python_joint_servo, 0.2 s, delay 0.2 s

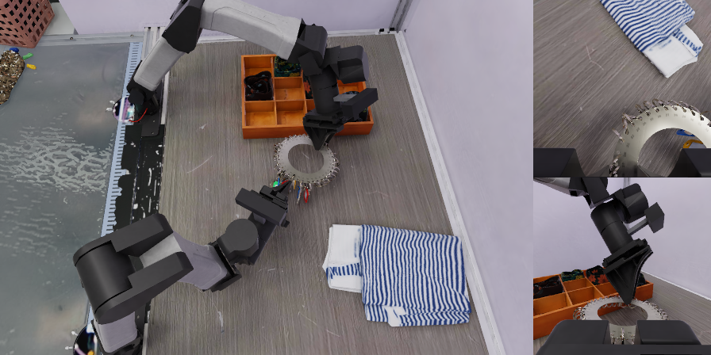R joints 29 110 34 80 -28 2, 361 -18 105, 55 83 6, 83 -56 1, 1. L joints -16 128 112 -49 29 23, 455 102 84, 22 -57 -80, -74 -63 24, 27. Camera 291 -361 832, 3 45 -89, 100 -7 0
right.servo_j([0.502, 1.921, 0.595, 1.390, -0.482, 0.027])
right.gripper.move(0.001)
left.servo_j([-0.285, 2.226, 1.954, -0.863, 0.500, 0.394])
left.gripper.move(0.027)

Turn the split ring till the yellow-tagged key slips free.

right.servo_j([0.504, 1.907, 0.618, 1.466, -0.481, 0.025])
right.gripper.move(0.000)
left.servo_j([-0.254, 2.306, 1.905, -0.815, 0.553, 0.390])
left.gripper.move(0.000)
